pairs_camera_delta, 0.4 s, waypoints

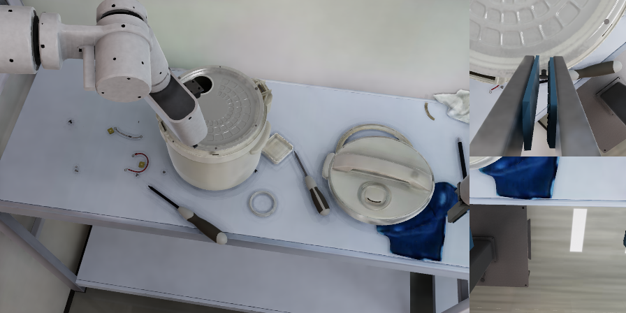R 405 101 819, -2 44 90, 99 13 -4, 94. L -89 -44 875, 13 37 92, 63 69 -36, 5. Camera 983, 0 -47 -88

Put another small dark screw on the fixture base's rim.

R: position x=-1 y=-2 z=-1 rotation rx=+0.0 ry=+0.0 rz=+0.0 | L: position x=+37 y=-3 z=-3 rotation rx=+0.4 ry=+3.6 rz=+6.9 grip=-5
